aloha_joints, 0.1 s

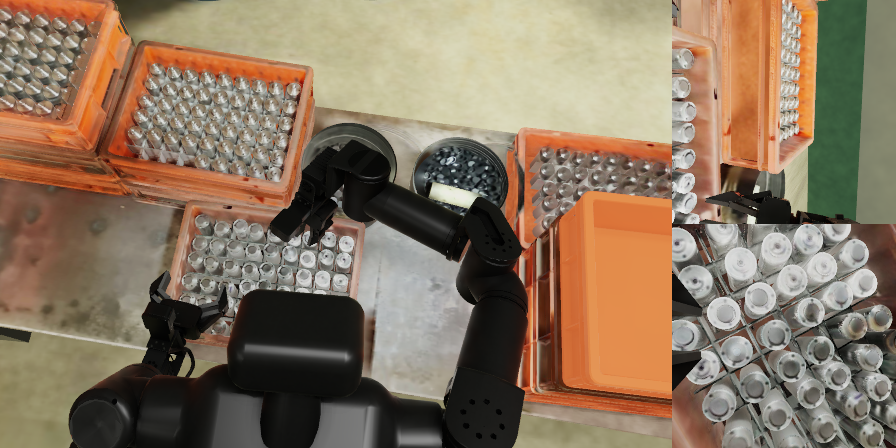R joints -67 -17 86 -80 4 2 82, 393 40 149, -27 16 -95, 51 86 0, 27. L joints 69 9 6 -149 8 3 -2, 259 233 233, 96 -13 -26, -13 -99 1, 107. Camera 5 -46 1314, 34 2 -94, 10 -100 1
[1.213, 0.155, 0.107, -2.599, 0.142, 0.054, -0.044, 1.00, -1.166, -0.304, 1.506, -1.403, 0.073, 0.041, 1.427, 0.25]

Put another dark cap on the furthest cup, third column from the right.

[1.213, 0.155, 0.107, -2.599, 0.142, 0.054, -0.044, 1.00, -1.209, -0.330, 1.471, -1.483, 0.044, 0.096, 1.478, 0.26]
